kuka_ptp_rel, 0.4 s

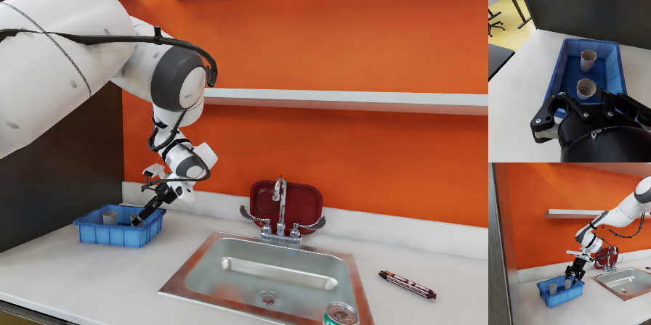R joints -24 47 34 -96 20 121 59, 599 204 67, -27 65 -70, 93 36 -3, 66. Camera -88 -352 414, 95 26 -16, 28 -96 5

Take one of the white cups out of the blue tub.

PTP_REL {A1 -0.16, A2 -0.18, A3 0.06, A4 -0.18, A5 0.11, A6 0.03, A7 0.16}
GRIP(65.8)
